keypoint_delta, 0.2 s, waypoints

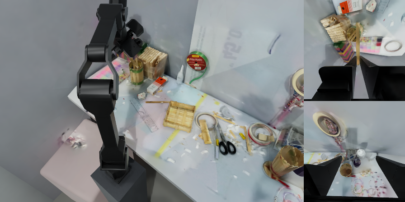R 497 413 222, 49 64 59, 78 -2 -62, 86. L -116 468 666, -3 84 53, -71 36 -61, 6. Camera 699, 0 77 64, 100 0 0

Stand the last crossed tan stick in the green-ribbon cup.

R500500500 L546519515466434571470450549
